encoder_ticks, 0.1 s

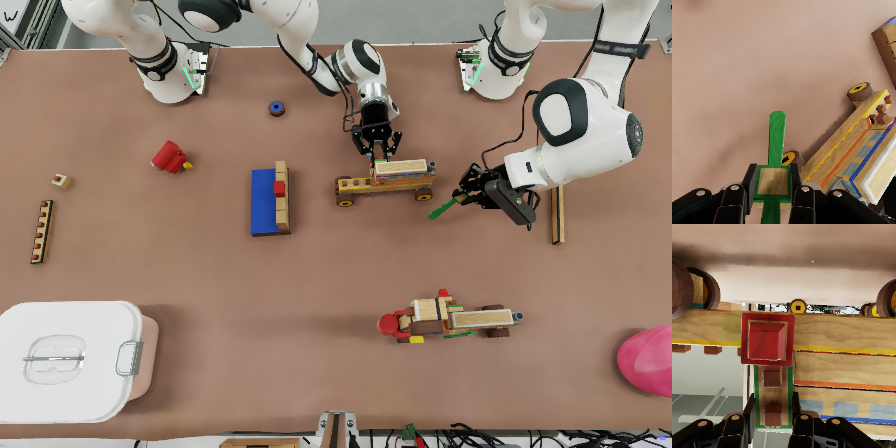R joints 64 58 23 -90 -114 84 -40, 354 127 123, 100 5 -1, -5 100 -6, 32. L joints -21 7 8 -135 -45 133 52, 467 320 150, -9 -51 -85, -48 -73 49, 31. Camera 830 28 933, -35 -2 -94, 0 100 -2
2776,2706,2308,1023,752,2998,1589,32,1808,2124,2139,515,1531,3562,2636,31

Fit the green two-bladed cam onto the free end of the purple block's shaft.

2776,2706,2308,1023,752,2998,1589,0,1778,2161,2124,581,1604,3526,2463,0
